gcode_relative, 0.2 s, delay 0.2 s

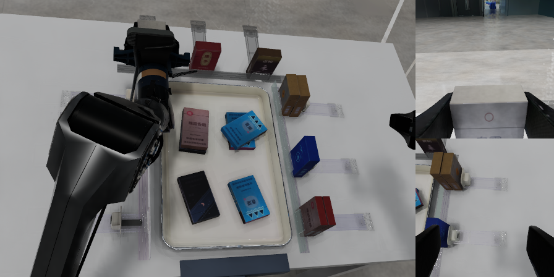R 275 -285 250, 63 5 -77, 6 -100 -2, 73. L 542 139 120, 100 0 -10, 0 -100 -1, 55. Camera -8 199 719, 45 -23 -87, -9 -97 21

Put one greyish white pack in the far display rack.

T1 G91 G1 X0.0 Y0.0 Z0.0 A0.0 B0.0 C0.0 S71.3
T2 G91 G1 X4.1 Y-0.5 Z-5.7 A0.0 B0.0 C0.0 S49.0
